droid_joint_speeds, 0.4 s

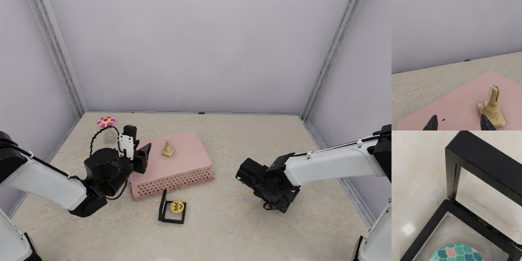R joints 49 97 49 -39 36 87, 252 -264 23, 46 -36 -81, -63 -77 -1, 61. L joints -42 93 25 64 -24 -1, 347 176 160, 95 -32 -6, -32 -95 0, 42. Camera -170 11 650, 77 -1 -64, 0 -100 2

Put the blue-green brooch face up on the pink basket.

[0.00, -0.01, 0.02, -0.06, 0.01, -0.01, 0.67, 0.00, 0.00, 0.00, 0.00, 0.00, 0.00, 0.56]
